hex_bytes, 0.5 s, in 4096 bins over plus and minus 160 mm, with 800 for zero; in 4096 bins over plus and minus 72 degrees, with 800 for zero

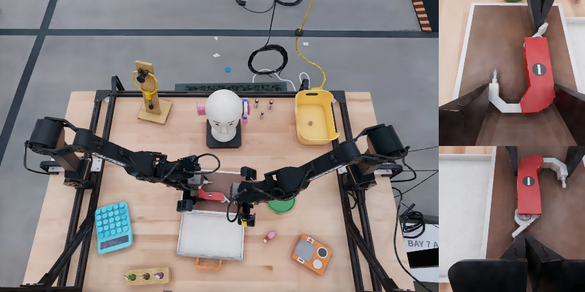R 31 974 239, -62 78 5, 8 -1 100, 0. L -66 973 273, 64 77 -6, -8 -1 -100, 64. Camera 1031, -1 91 40, 100 1 0

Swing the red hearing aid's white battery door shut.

8C376789A800800800FFF7F97FC8008037FD801B38
